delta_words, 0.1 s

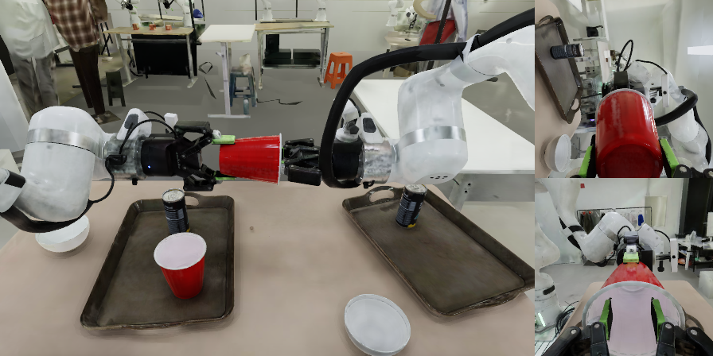R 4 304 534, -100 0 0, 0 0 100, 48. L -64 302 534, 100 1 -1, 1 -100 0, 68. Camera 576, 0 54 84, 100 -1 0

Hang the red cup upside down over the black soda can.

R right 0 tipaway 0 close 1 L left 1 tipaway 0
